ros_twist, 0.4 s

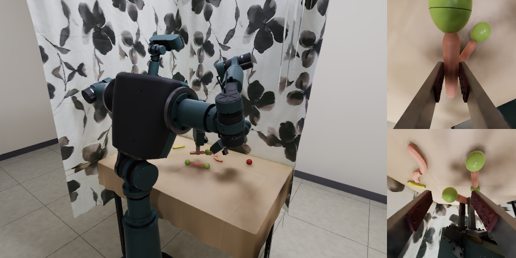R 386 -61 101, 10 69 -72, -99 6 -8, 49. L 353 26 84, -1 1 -100, -67 -74 0, 17. Camera -573 -728 656, 72 61 -34, 65 -76 0

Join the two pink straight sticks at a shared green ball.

right_twist: {linear: {x: -0.085, y: -0.042, z: -0.091}, angular: {x: -0.20, y: 0.18, z: -0.31}}
right_gripper: {position: 0.050}
left_twist: {linear: {x: 0.000, y: 0.000, z: 0.000}, angular: {x: 0.00, y: 0.00, z: 0.00}}
left_gripper: {position: 0.002}
